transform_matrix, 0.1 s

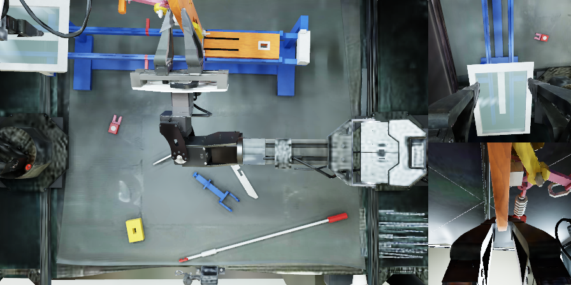R 202 39 385, 91 0 41, 3 100 -8, 12. L 234 275 330, -1 -19 -98, -100 3 0, 60. Camera 10 -13 839, 2 0 -100, 0 -100 0
right matrix: 0.407 0.034 0.913 0.202 -0.088 0.996 0.003 0.039 -0.909 -0.081 0.409 0.385; gripper: 0.012
left matrix: -0.030 -1.000 -0.006 0.234 -0.982 0.031 -0.186 0.275 0.186 0.000 -0.982 0.330; gripper: 0.060

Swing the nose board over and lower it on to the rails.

right matrix: 0.420 0.025 0.907 0.199 -0.217 0.973 0.074 0.073 -0.881 -0.228 0.414 0.380; gripper: 0.000
left matrix: -0.032 -0.999 -0.006 0.234 -0.982 0.033 -0.187 0.275 0.187 0.000 -0.982 0.330; gripper: 0.061
